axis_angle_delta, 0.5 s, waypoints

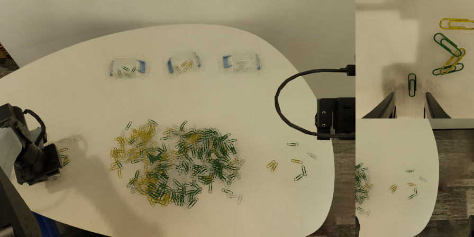R 273 -280 293, 43 -1 -90, -1 -100 0, 98. L 251 358 24, 0 -1 -100, 42 -91 1, 28. Camera 3 -5 853, 44 4 -90, 2 -100 -4

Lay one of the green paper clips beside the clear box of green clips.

right position: 0.0 0.0 0.0
left position: -0.1 -0.3 -1.7; rotation: -0.28 0.69 -0.67 0.5; gripper: 2.8
